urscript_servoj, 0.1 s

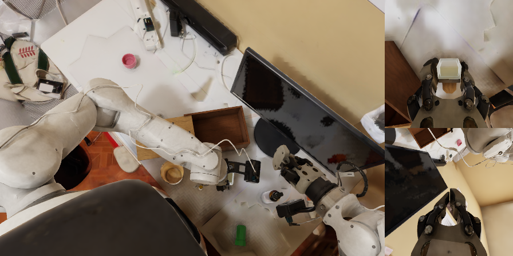R joints 34 -52 -45 -93 -139 36 -19, 447 -17 333, 3 89 -45, -80 29 52, 0. L joints 41 -66 -11 -92 41 21 -59, 364 17 13, 24 -24 -94, -70 -71 1, 46. Camera 200 -2 1041, 17 22 -96, 79 -61 0
servoj([0.5908, -0.9058, -0.7835, -1.6170, -2.4328, 0.6264, -0.3380]) # right
rq_move(255) # right
servoj([0.7106, -1.1510, -0.1961, -1.6136, 0.7070, 0.3674, -1.0327]) # left
rq_move(157) # left

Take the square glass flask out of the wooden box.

servoj([0.7122, -1.1526, -0.1952, -1.6129, 0.7078, 0.3663, -1.0324]) # left
rq_move(253) # left
